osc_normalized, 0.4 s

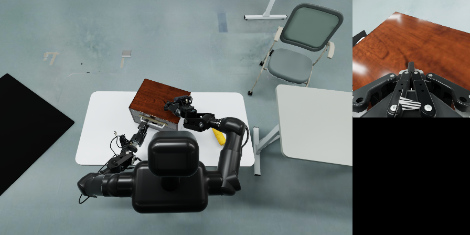R 528 14 225, 71 46 -53, 36 -89 -29, 0. L 429 152 142, 91 -36 -20, 19 -7 98, 58. Camera -156 -23 1313, 47 -1 -88, -2 -100 0

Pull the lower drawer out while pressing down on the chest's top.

[-0.006, -0.001, -0.036, 0.006, 0.003, -0.001, 1.00, -0.172, -0.019, -0.189, 0.000, -0.003, -0.001, -0.30]
